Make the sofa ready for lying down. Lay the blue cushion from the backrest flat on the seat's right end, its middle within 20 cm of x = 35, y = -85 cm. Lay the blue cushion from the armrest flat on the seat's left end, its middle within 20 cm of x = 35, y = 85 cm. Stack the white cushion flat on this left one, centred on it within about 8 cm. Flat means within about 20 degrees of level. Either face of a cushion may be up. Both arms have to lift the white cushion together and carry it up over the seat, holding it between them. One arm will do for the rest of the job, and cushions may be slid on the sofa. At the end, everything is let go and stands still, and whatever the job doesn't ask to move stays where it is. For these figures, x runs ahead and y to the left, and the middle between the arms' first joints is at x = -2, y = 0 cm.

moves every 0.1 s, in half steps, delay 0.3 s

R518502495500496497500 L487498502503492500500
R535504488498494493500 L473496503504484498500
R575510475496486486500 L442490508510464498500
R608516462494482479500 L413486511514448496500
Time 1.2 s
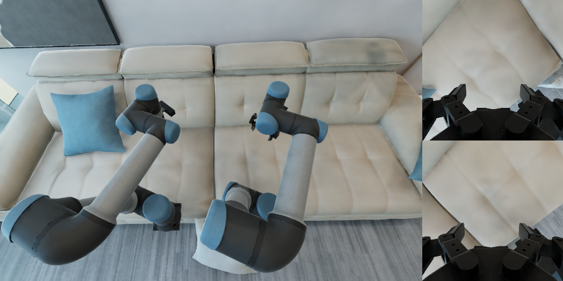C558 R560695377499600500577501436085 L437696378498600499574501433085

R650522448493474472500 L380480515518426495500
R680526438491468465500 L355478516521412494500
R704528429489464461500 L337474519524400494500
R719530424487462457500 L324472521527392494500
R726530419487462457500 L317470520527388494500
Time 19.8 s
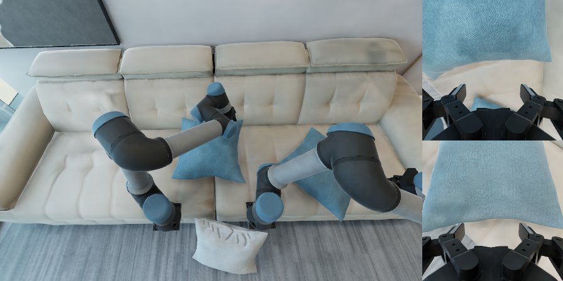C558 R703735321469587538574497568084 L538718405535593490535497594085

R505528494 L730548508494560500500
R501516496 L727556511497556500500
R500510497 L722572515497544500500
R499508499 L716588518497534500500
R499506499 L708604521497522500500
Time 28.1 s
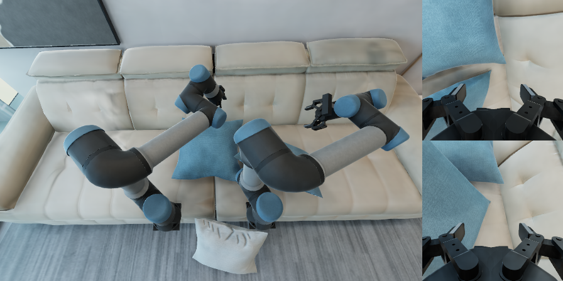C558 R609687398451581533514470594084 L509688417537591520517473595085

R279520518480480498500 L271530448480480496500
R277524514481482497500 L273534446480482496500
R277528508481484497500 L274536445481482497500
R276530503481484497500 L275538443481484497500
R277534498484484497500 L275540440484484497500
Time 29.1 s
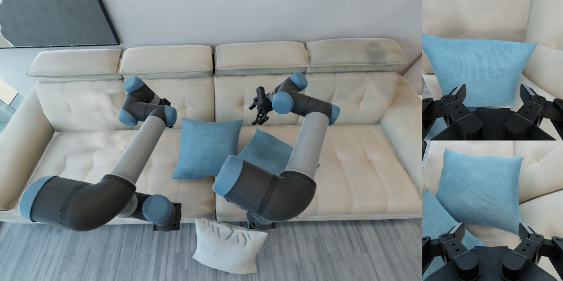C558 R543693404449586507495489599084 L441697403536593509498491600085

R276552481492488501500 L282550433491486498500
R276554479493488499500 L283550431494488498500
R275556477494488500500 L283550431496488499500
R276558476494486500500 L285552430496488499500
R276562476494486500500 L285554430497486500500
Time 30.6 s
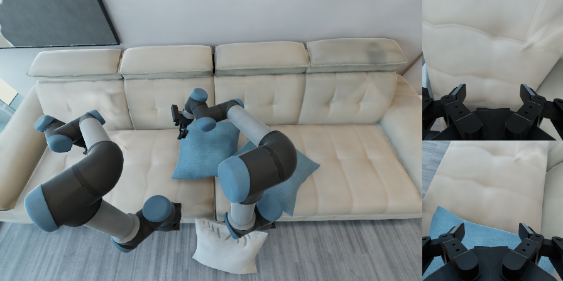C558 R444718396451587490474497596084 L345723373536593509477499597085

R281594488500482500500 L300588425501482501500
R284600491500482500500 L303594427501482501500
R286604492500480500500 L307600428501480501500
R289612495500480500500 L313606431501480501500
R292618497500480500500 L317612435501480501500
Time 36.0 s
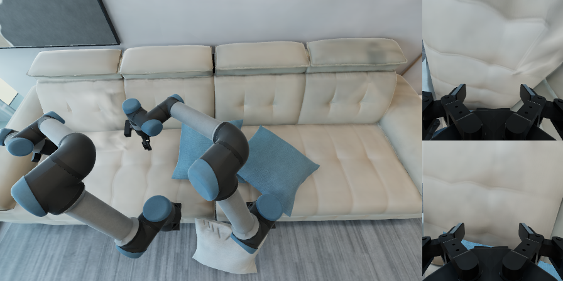C558 R420720382502600497485503599084 L320722372553584512473503596085

R741492438506512476500 L713412592505536470500
R744504438504510477500 L711412590505536470500
R744512438503510479500 L710414589504536469500
R741516438503510479500 L708414590502536470500
R726516443502508480500 L694420583503534473500
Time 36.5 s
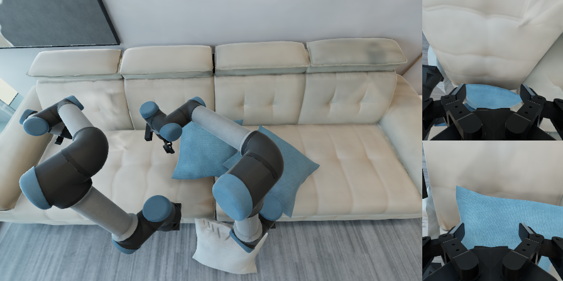C558 R455715373516599500493501600084 L351709386567574503492504600085

R709516447502508480500 L681424579504532474500
R672514457500506484500 L646438565503526479500
R638512464501506487500 L618448554502520483500
R591508476499504492500 L579466535502514489500
R556504485500502494500 L547478523501508493500
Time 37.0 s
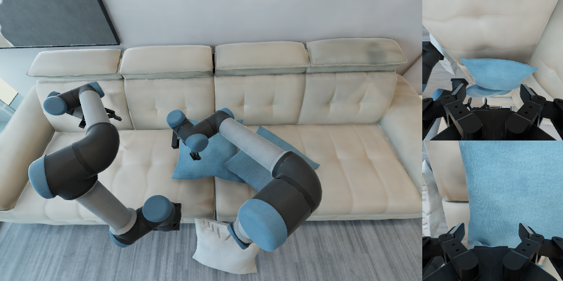C558 R489717365526596501497500600084 L381697398577564491510502599085

R531502492 L525488514
R517500496 L512492508
R508500499 L504496504
R504500498 L502496504
hold
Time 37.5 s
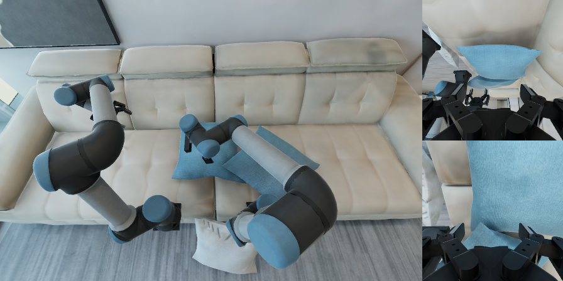C558 R500718362530595501498500600084 L390693402579560486516501599085

hold
hold
hold
hold
hold
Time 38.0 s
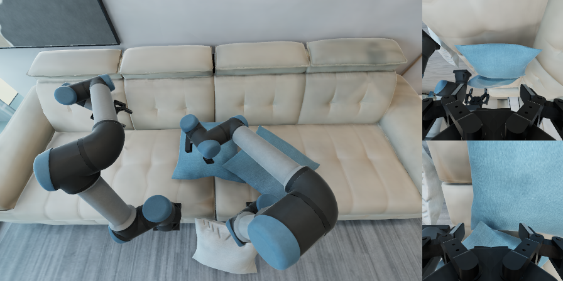C558 R500718362530595500498500600084 L390693403579560486516501599085

hold
R505508497 L503504500
R512516495501498499500 L508506499500500503500
R528534487501494499500 L520508502
R538550481501492496500 L533510502502502507500
R554568473501488496500 L543510503503502508500
R565582469500486494500 L553510504505502510500
R569592467501486493500 L560512505504502511500
R569596470501486493500 L564512503504502511500
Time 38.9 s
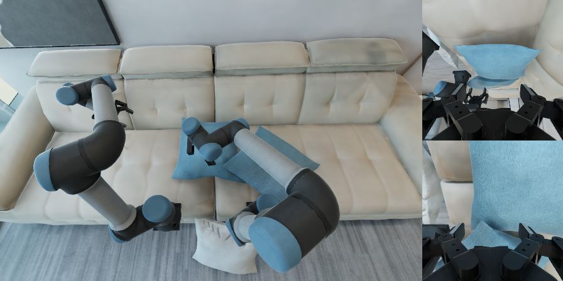C558 R504722360531595501496500600084 L393694404578561487517501599085

R565592478501488493500 L565512504504504511500
R560588484501492493500 L568512504504504511500
R556578491501494493500 L568514504504504511500
R554568497501496493500 L568514504504504511500
R555556504 L568514504505502512500
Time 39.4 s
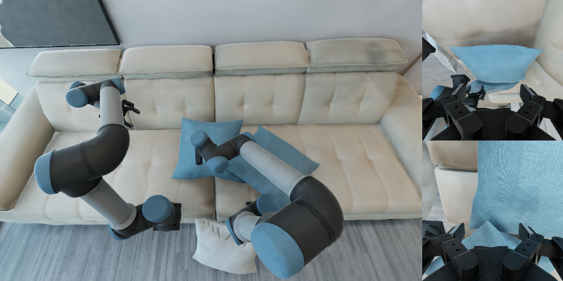C558 R514736356534594504489500599084 L402695405574566487518500598085

R560544508 L567514503505502512500
R564536512 L567514503504502514500
R569530513500502500500 L567514503504502514500
R570526517 L567514503502504513500
R573526520 L568514504504504511500
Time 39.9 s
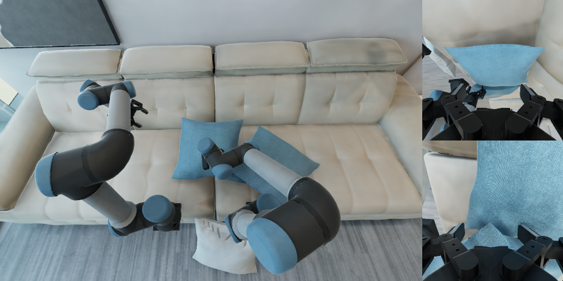C558 R522745356537593505488500599084 L412698406570570487520499598085

R575526521500504503500 L568514504504504511500
R575528524 L567514506505504512500
R575532524499504504500 L565514504505502512500
R575536524496504504500 L565514504505502512500
R572542524495506506500 L567514503505502512500
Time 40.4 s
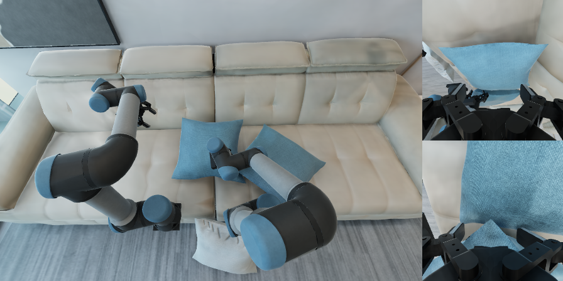C558 R533749358536593504489500599084 L422700407565575487521498598085

R571546523493506507500 L567514503504502511500
R569552521493506507500 L567514503504502511500
R565554520493506507500 L565514504502504513500
R559554518493506507500 L561512503504504511500
R553552515495506506500 L555512504504502511500
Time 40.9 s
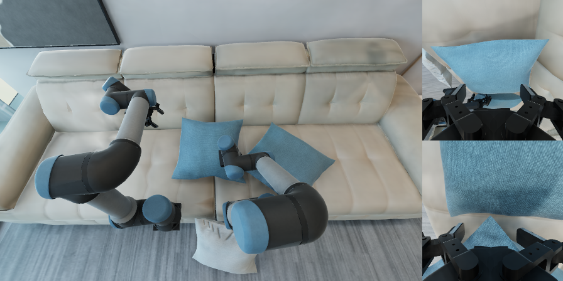C558 R543755362534594501492502600084 L432702408560579488523497597085

R543544511495504506500 L546510503503502508500
R535536509496504504500 L537508501502502507500
R523526504 L524504500
R514516502 L517502499
R507510501 L510502498
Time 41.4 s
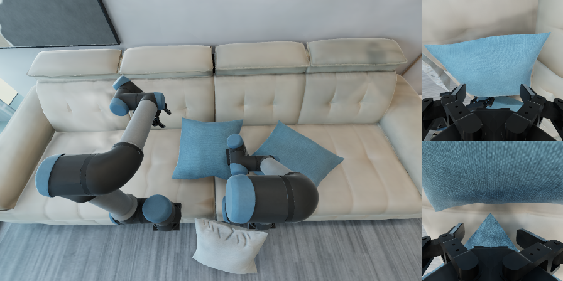C558 R551762364530595497494505600084 L440703409556582488524497597085

R504506501 L504502498
R503504500
hold
hold
hold
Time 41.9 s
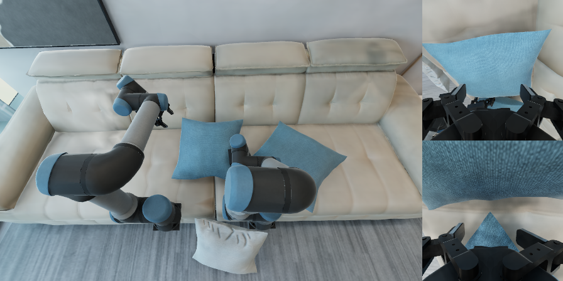C558 R553764365530595496495505600084 L442704409555583488525497597085

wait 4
R507502501 L503500500
R514502502 L507500501501500501500
R531504504500500503500 L516502500500502503500
R546506506 L521504500502504504500
R563508507499502504500 L530506500500506506500
R577510509 L535508499502506507500
R590508510499504504500 L540510500502508507500
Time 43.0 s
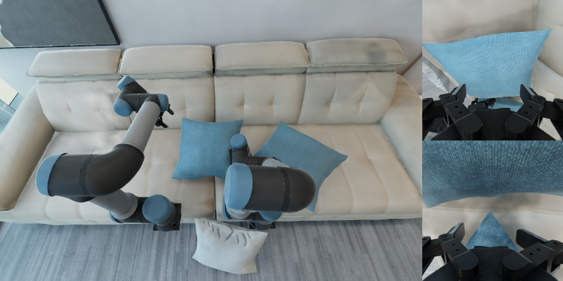C558 R555764365529596496495505600084 L443704408554583488525497597085

R600508511499504504500 L543510500502508507500
R607508512499504504500 L544510499502508507500
R613506511499504504500 L545510500502508507500
R614504510499504504500 L545510500502510507500
R615504511502504504500 L545510500501510508500
